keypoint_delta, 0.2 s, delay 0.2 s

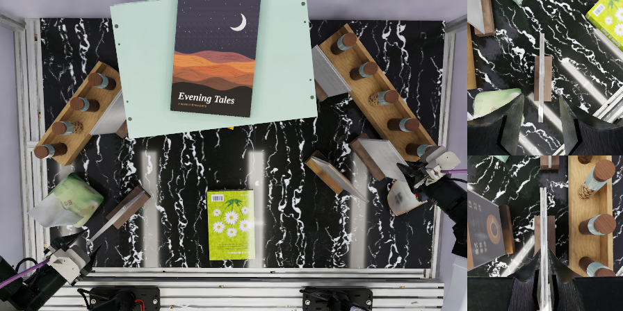R 387 801 -98, -48 65 59, 79 2 62, 7. L -311 771 -261, 54 65 53, 70 -1 -71, 42. Camera 1006, 1 100 -10, 100 -1 0

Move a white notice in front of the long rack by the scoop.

R510514495503498504493497497 L500501500497500504503500497
